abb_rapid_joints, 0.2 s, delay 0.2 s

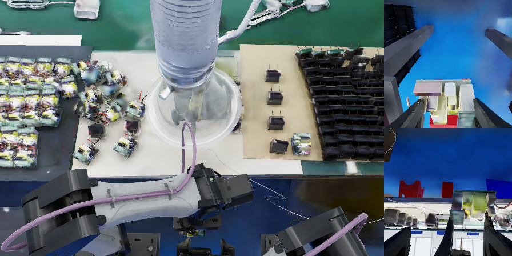R joints 113 103 61 -70 37 -59, 8 14 78, 67 -4 -74, 3 100 -3, 68. L joints -72 82 46 -59 1 -75, 61 41 58, -4 6 -100, 6 -100 -7, 42. Camera -86 44 909, 41 0 -91, 1 -100 0
T_ROB_R: MoveAbsJ [112.7,102.9,61.0,-70.4,37.4,-58.5], vmax, fine, tool0;
T_ROB_R: g_MoveTo 67.6;
T_ROB_L: MoveAbsJ [-71.7,81.7,46.3,-58.7,0.7,-74.8], vmax, fine, tool0;
T_ROB_L: g_MoveTo 41.8;

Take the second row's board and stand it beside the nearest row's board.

T_ROB_R: MoveAbsJ [113.3,102.8,62.0,-70.9,39.3,-58.7], vmax, fine, tool0;
T_ROB_R: g_MoveTo 68.0;
T_ROB_L: MoveAbsJ [-71.8,81.9,48.3,-57.8,0.3,-72.0], vmax, fine, tool0;
T_ROB_L: g_MoveTo 30.5;
